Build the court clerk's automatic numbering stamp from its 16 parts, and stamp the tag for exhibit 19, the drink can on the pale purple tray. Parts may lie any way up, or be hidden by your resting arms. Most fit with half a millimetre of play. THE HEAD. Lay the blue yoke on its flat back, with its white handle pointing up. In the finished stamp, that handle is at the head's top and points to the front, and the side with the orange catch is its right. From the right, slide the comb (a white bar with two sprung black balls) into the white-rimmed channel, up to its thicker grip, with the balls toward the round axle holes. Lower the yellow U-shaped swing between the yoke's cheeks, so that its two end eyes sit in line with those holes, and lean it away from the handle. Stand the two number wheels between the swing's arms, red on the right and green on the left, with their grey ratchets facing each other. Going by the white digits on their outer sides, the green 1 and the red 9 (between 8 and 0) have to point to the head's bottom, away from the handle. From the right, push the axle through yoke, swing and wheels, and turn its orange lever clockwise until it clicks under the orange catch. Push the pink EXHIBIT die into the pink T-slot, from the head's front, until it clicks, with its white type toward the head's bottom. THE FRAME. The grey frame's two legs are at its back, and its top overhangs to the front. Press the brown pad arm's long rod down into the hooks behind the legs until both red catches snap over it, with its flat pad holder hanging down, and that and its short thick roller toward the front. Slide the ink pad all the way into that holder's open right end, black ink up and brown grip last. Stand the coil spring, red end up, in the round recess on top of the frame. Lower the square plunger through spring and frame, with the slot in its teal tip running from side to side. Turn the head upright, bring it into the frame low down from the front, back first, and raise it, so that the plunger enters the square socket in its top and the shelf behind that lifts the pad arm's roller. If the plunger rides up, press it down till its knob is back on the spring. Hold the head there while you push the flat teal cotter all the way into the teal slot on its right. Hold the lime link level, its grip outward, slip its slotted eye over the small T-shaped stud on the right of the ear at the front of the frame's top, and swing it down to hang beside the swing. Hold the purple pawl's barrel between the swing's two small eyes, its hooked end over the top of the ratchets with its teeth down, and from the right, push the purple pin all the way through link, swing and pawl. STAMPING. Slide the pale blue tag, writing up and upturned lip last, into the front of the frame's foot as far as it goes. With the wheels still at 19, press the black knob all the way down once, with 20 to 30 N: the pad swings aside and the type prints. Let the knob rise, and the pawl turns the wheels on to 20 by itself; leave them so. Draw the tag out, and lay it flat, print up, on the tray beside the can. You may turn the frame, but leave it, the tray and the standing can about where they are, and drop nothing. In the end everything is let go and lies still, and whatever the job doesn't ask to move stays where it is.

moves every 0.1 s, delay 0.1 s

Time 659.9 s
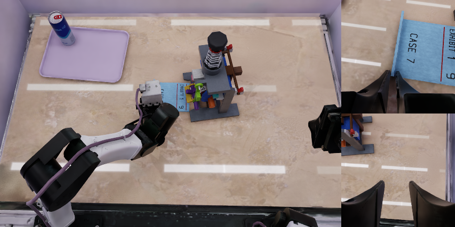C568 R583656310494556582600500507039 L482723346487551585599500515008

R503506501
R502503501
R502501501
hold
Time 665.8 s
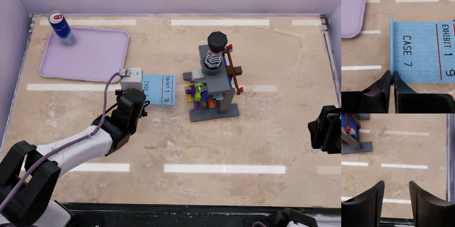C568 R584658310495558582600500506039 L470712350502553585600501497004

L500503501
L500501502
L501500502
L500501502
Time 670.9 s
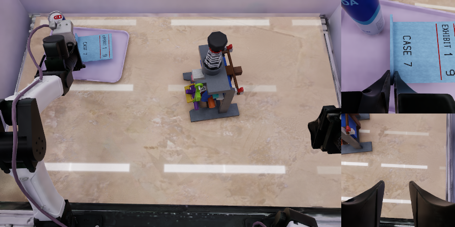C568 R584658310495558582600500506039 L415715391489554583599501513004

L502497501
L501498501
L501498501
L500498501
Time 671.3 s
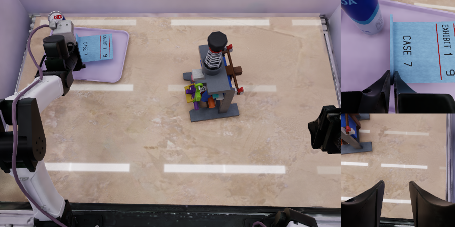C568 R584658310495558582600500506039 L415715391490554584599500512004

L500498501
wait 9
L505505502501501500498
L509510504502502500498
L509511504
L509518502
L508521499498502500498
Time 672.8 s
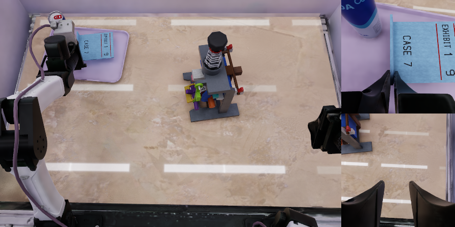C568 R584658310495558582600500506039 L417715393490552585599500511004

L506520497
L505520495497501500498
L505519495
L505518495
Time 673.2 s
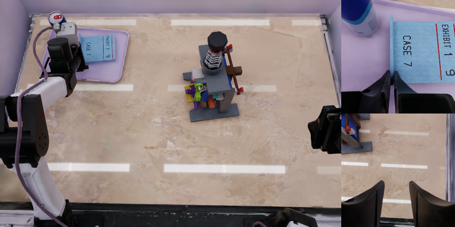C568 R584658310495558582600500506039 L417719393490552585599500511004

L502515495
L499512495498500500498
L497509496
L497508496
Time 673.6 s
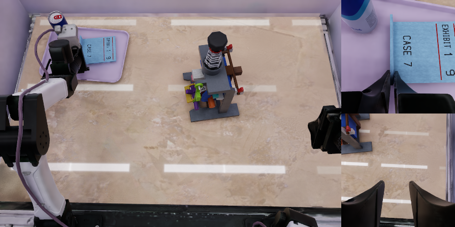C568 R584658310495558582600500506039 L417720393491553584599500511004

L499508496
L500508496
L499508496
L499508496
L500508496
L499507497
L499505498
hold
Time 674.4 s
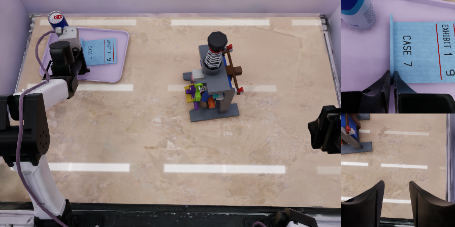C568 R584658310495558582600500506039 L417722392491554584599500511003

hold
L499500500499500500522
L499500500499500500522
L499500500499500500519
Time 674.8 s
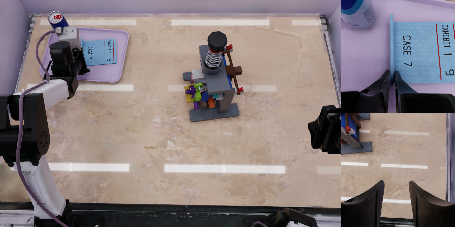C568 R584658310495558582600500506039 L417722392491554584599500511023

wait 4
L503496495
L505492489
L505492483498499500500
L504492477497498500500
